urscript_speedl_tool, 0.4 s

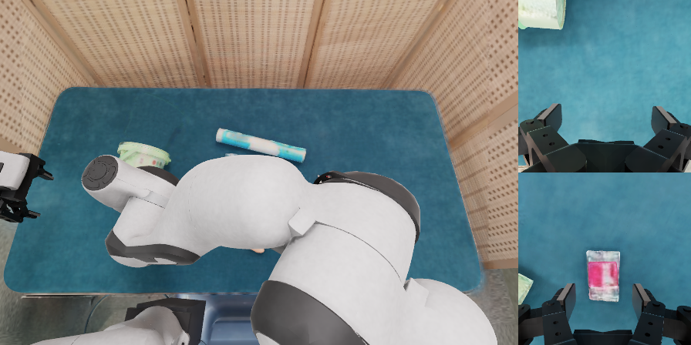R -273 786 179, 0 100 0, 40 0 -92, 54. L -515 654 193, 1 100 0, -7 0 -100, 85. Camera 856, 2 93 37, 100 -2 0

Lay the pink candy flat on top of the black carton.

speedl(in_tool([-0.002, -0.003, 0.024, 0.00, 0.00, 0.00]), a=5) # right
rq_move(93) # right
speedl(in_tool([0.000, 0.000, 0.000, 0.00, 0.00, 0.00]), a=5) # left
rq_move(0) # left
